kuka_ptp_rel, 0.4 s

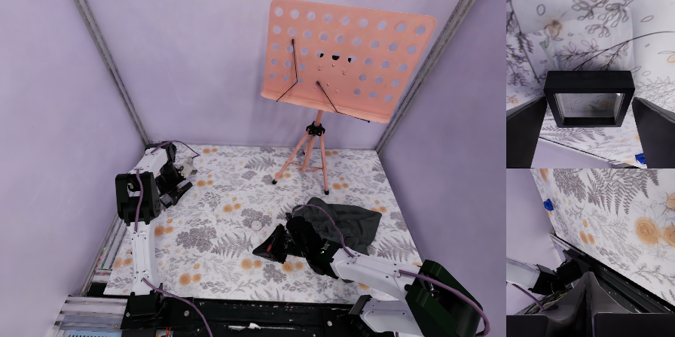R joints 46 76 31 6 -15 79, 183 7 114, 33 74 -58, -24 -53 -81, 0. L joints 1 140 118 -70 0 47, 437 389 16, -1 0 -100, -65 -76 1, 84. Camera -105 18 875, 64 2 -77, 4 -100 1

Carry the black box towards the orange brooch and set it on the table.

L: PTP_REL {A1 -0.01, A2 -0.05, A3 -0.32, A4 0.32, A5 0.03, A6 0.12}
L: GRIP(33.0)
